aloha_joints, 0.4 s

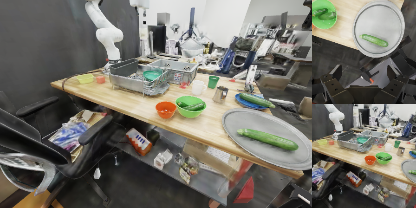R joints -203 -113 115 -93 -90 14, 355 -3 395, 1 0 -100, -60 -80 0, 85. Camera 263 480 386, 74 -39 -54, -46 -89 2
[-3.541, -1.976, 2.014, -1.623, -1.568, 0.240, 1.00]

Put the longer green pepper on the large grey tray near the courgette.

[-3.468, -1.738, 1.959, -1.797, -1.571, -0.121, 1.00]
